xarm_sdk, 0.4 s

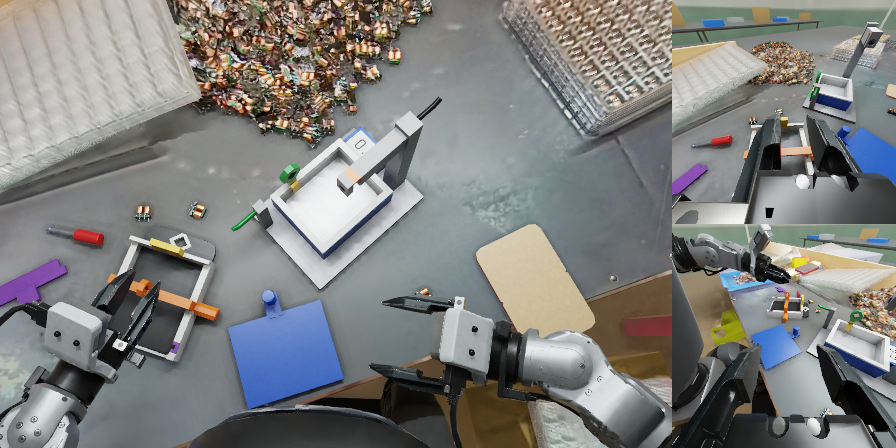R 157 -49 143, 17 92 -34, 98 -19 0, 60. L 211 219 123, 89 -35 -29, -38 -93 -2, 27. Camera 107 3 718, 28 0 -96, 2 -100 0
right.set_servo_cartesian([157.3, -48.9, 143.2, -179.6, -70.1, 78.9])
right.set_gripper_position(637)
left.set_servo_cartesian([210.7, 219.1, 122.7, -176.1, -73.3, -25.8])
left.set_gripper_position(292)

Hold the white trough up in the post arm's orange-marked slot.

right.set_servo_cartesian([157.4, -48.7, 143.4, -179.5, -70.0, 78.8])
right.set_gripper_position(635)
left.set_servo_cartesian([186.9, 247.3, 100.8, -178.6, -65.4, -18.4])
left.set_gripper_position(302)
